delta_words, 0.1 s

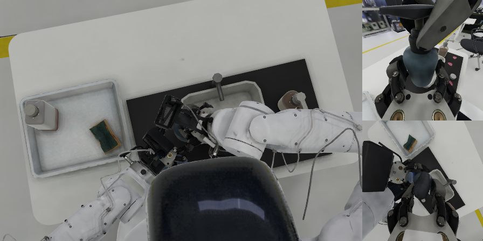R 12 1061 157, -50 84 20, 37 0 93, 38. L 15 1128 159, 66 6 75, 75 -1 -66, 73. Camera 1348, 0 99 15, 100 0 0

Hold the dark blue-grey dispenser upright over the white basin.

R right 0 close 38 L right 0 tipaway 0 close 40
